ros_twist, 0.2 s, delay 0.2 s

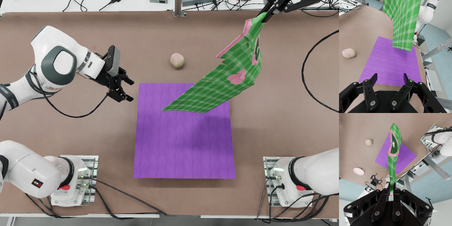R 316 -179 671, -27 41 -87, -83 -56 -1, 12. L 295 192 307, -18 -65 -74, -96 -6 28, 84. Camera -39 31 1042, 32 2 -95, 0 -100 -2

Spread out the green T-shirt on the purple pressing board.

right_twist: {linear: {x: 0.000, y: 0.000, z: -0.002}, angular: {x: 0.00, y: 0.00, z: 0.00}}
right_gripper: {position: 0.000}
left_twist: {linear: {x: -0.006, y: 0.001, z: 0.001}, angular: {x: 0.00, y: 0.02, z: 0.00}}
left_gripper: {position: 0.084}
